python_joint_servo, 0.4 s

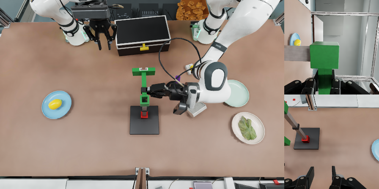R joints 47 -16 2 -121 -25 123 60, 418 -153 433, 49 0 -87, 1 -100 0, 39. L joints -6 33 -22 -94 -92 114 36, 603 19 369, -6 -100 -1, 1 -1 100, 25. Camera 820 19 943, -33 -1 -94, 0 100 -1
right.servo_j([0.827, -0.277, 0.042, -2.121, -0.432, 2.151, 1.047])
right.gripper.move(0.039)
left.servo_j([-0.111, 0.578, -0.388, -1.647, -1.606, 1.998, 0.629])
left.gripper.move(0.025)

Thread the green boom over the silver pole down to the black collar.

left.servo_j([-0.111, 0.583, -0.388, -1.647, -1.606, 1.998, 0.632])
left.gripper.move(0.000)
